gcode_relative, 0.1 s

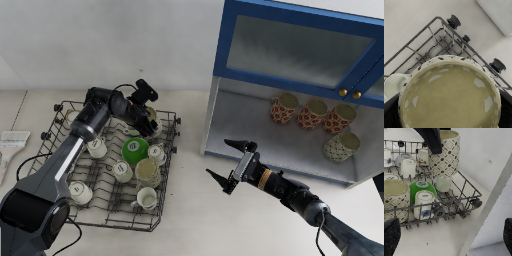R 304 -130 218, 61 74 -27, 79 -58 20, 99. L 439 90 221, 34 -28 -90, -76 -64 -9, 80. Camera 11 -2 871, 52 -7 -85, -6 -100 4

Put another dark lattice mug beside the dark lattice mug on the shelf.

T1 G91 G1 X-3.3 Y8.9 Z0.2 A-1.1 B-0.5 C2.2 S99.3
T2 G91 G1 X-9.8 Y-10.1 Z1.0 A0.3 B-0.7 C-3.7 S64.0
